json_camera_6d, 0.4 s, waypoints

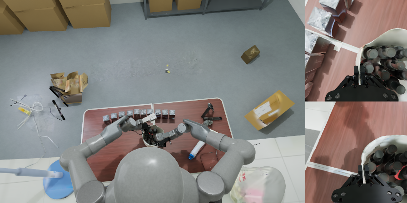R 25 299 1218, -70 52 49, -33 -85 41, 4. L -28 187 1269, 47 17 87, 43 81 -39, 4. Camera 1369, -2 -43 -90
{"right": {"position": [0.025, 0.299, 1.218], "rotation": [-0.629, -0.126, -0.767, -0.334, -0.847, 0.413], "gripper": 0.004}, "left": {"position": [-0.028, 0.187, 1.269], "rotation": [0.768, -0.560, -0.311, 0.432, 0.812, -0.393], "gripper": 0.004}}

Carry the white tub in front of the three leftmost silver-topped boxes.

{"right": {"position": [-0.131, 0.292, 1.213], "rotation": [-0.642, -0.190, -0.743, -0.226, -0.879, 0.420], "gripper": 0.000}, "left": {"position": [-0.173, 0.177, 1.268], "rotation": [0.804, -0.484, -0.345, 0.337, 0.849, -0.407], "gripper": 0.000}}
